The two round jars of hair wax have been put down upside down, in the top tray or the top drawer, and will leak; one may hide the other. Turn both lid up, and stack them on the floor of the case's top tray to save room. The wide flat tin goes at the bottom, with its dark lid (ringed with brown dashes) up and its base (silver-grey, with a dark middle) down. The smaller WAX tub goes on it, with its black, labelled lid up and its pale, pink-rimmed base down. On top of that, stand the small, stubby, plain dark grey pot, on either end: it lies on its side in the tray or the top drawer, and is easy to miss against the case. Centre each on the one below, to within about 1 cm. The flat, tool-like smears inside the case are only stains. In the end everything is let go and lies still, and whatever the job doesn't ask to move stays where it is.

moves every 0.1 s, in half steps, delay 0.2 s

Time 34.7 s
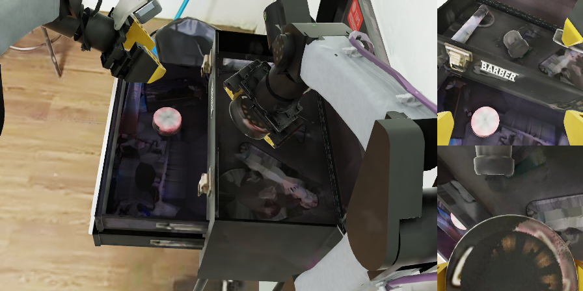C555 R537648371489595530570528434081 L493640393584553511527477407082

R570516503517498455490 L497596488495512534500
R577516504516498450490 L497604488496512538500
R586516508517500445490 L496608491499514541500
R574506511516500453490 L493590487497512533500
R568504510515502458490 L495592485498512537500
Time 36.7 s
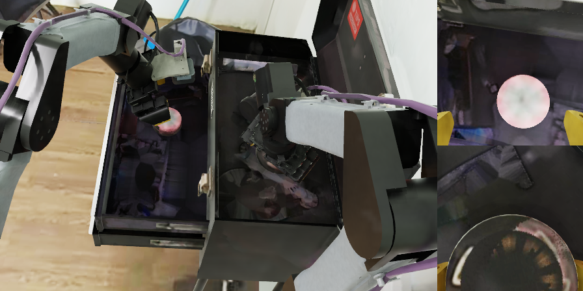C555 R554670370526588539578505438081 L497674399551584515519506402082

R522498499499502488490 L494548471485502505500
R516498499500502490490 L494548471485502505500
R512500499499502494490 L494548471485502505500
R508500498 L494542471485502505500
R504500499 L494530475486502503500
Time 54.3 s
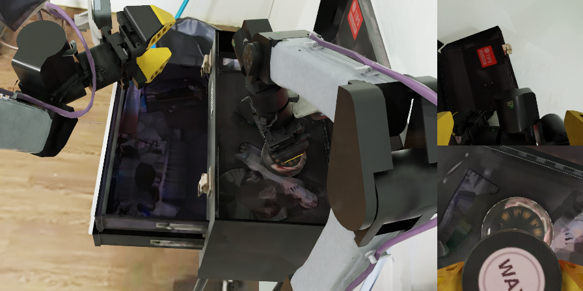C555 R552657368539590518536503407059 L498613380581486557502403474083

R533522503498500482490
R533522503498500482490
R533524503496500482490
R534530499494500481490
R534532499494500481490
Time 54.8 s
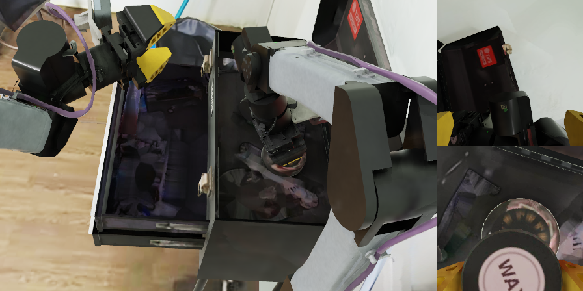C555 R552659369539590521536506407059 L498613380581486557502403474083

R534532497494502481490
R534526497494502481490
R534520497494502481490
R534518497494502481490
R536518494492502481490
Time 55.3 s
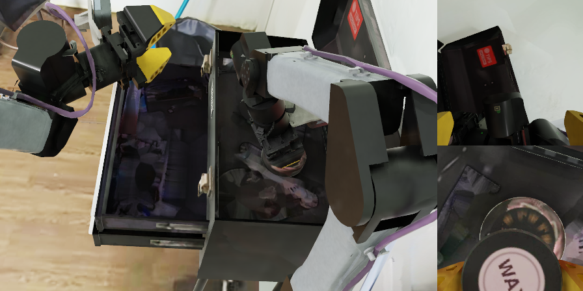C555 R552661369539589521536506407059 L498613380581486557502403474083

R536518494492502481490
R531514493494500483490
R521504495497500488490
R513498501500498492490
R507496503
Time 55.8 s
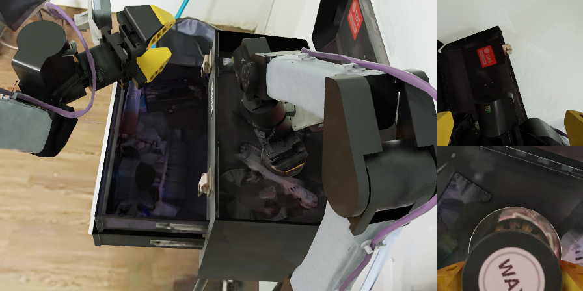C555 R555664369544588518535501406059 L498613380581486557502403474083

R502498502
hold
hold
hold
R500506502
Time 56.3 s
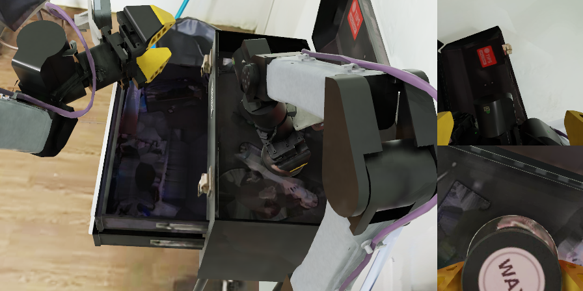C555 R557663369547586519536501407059 L498613380581486557502403474083

R505512503
R505516503
R502518500
R498514500
R496510501
R496506501500500502531
R498506498498500502531
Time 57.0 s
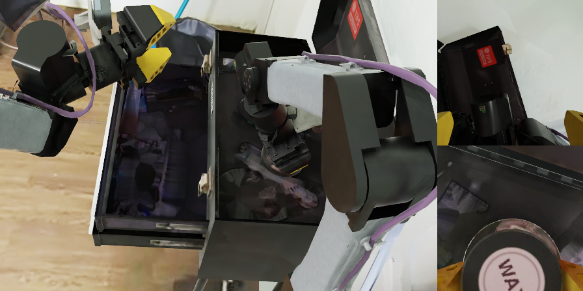C555 R558666369547586518536500407059 L498613380581486557502403474083

R498506498498500502521
R497506497
R497506497
R497506497
R497492497
R498478498
R498460498
R498444498
R497426503
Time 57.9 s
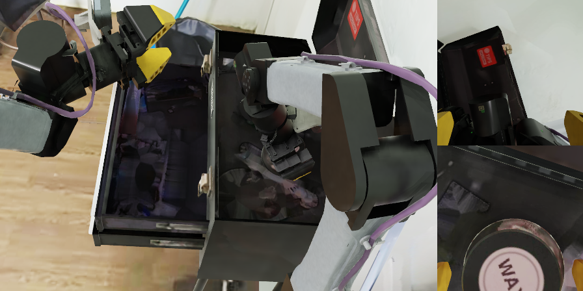C555 R558666369547586518536500407089 L498613380581486557502403474083

R498414500
R483416506500496510500
R470424511496490517500
R447442522492484528500
R430456525486480538500
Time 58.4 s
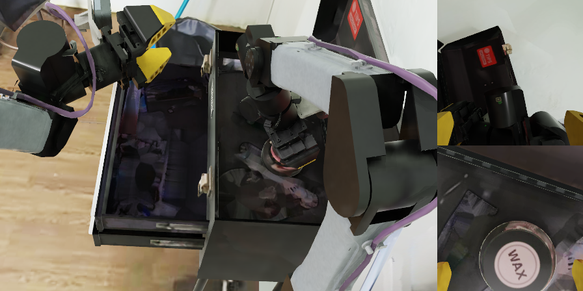C555 R557657371547587518536500407089 L498613380581486557502403474083

R422474529481476543500
R420490528477474544500
R429498520475472544479
R438496516475472546479
R448492513476472548488
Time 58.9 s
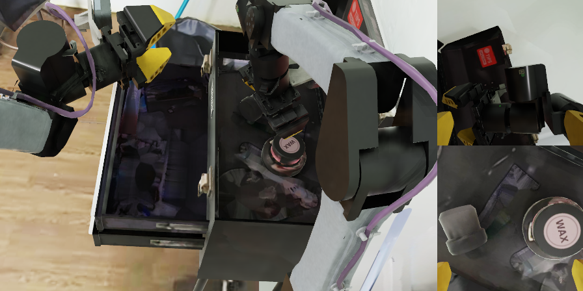C555 R546651380527595518547504412084 L498613380581486557502403474083

R454490512478472548500
R457492507478470548500
R460494503476470550500
R463494500476470550500
R467494497476470550500
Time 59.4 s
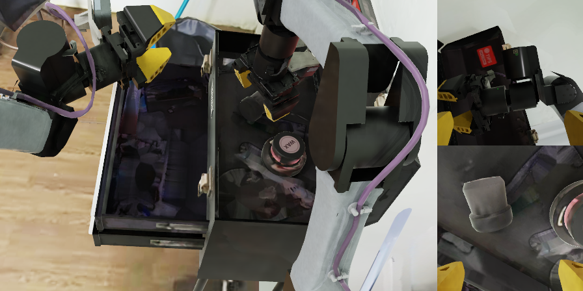C555 R541652386502600509558506419068 L498613380581486557502403474083

R470494494479472545500
R472494492482476541500
R474498493488484531500
R478498494493490522500
R481498498496494517500
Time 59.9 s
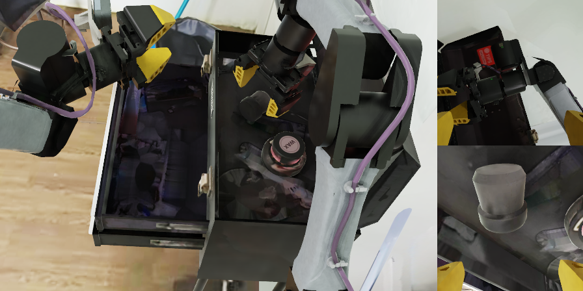C555 R540655388481598496568510427068 L498613380581486557502403474083

R484496499497496513500
R486498503497498513500
R489500506496500511500
R490502508498500511500
R487496507500500510500
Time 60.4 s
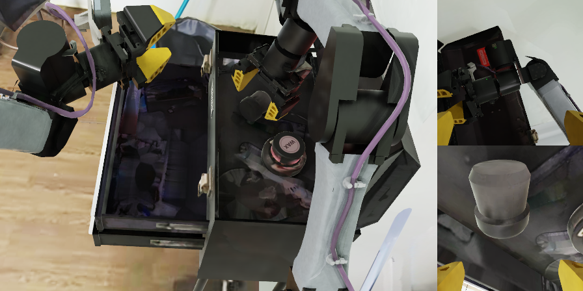C555 R540658388478597493570511429068 L498613380581486557502403474083

R485490505501500512500
R485488505501500512500
R485488505503500512500
R485488505502500510500
R483488506500500510500
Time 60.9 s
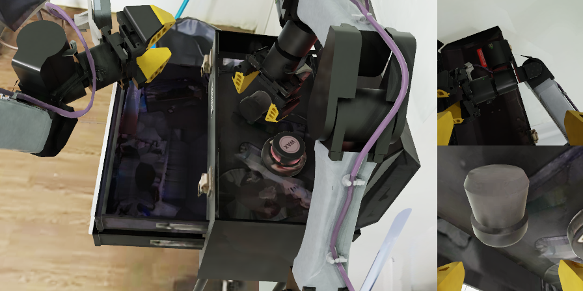C555 R540659388477597492570510429068 L498613380581486557502403474083

R485488505502500510500
R489490504500500508500
R493496497
R498496498
R501500494
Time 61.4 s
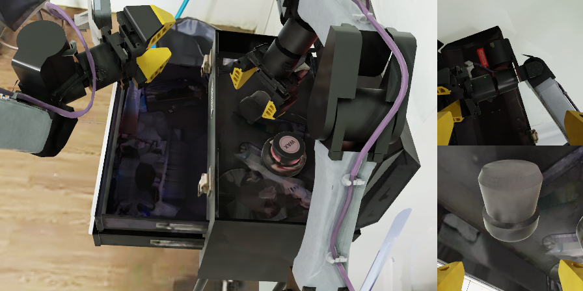C555 R538657390473596494569515429068 L498613380581486557502403474083

R503500493
R503502495
R503502495
R502502500
hold
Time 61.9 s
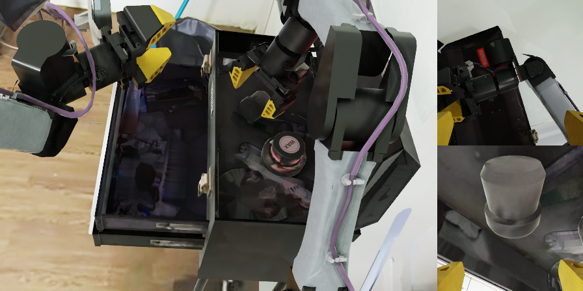C555 R538657389472596492569515429068 L498613380581486557502403474083

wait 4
R506516509502502498500
R512534516502504498500
R517546523
R519550529
R516542527
R512532528508500498500
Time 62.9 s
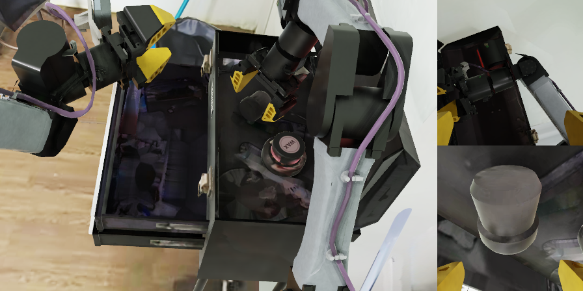C555 R539662390472595490568513428068 L498613380581486557502404474083

R510524527508500498500
R510522527508500498500
R510520527508500498500
R507518525508500498500
R507516525510498498500
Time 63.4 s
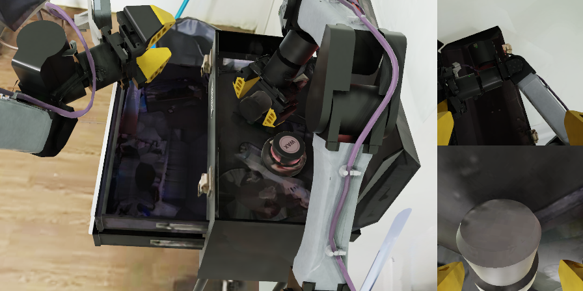C555 R541667392472595489568512427068 L498613380581486557502404474083

R507512523508498498500
R507512521508500498500
R506510519508500498500
R505508515508500498500
R505508513506500499500
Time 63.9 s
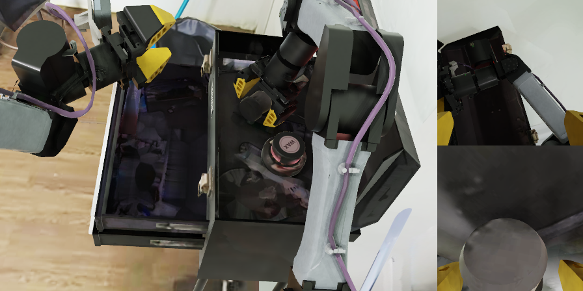C555 R542670394472595490568513428068 L498613380581486557502404474083

R503508514505500497500
R503508512
R503506512505500497500
R503504512
R504504507
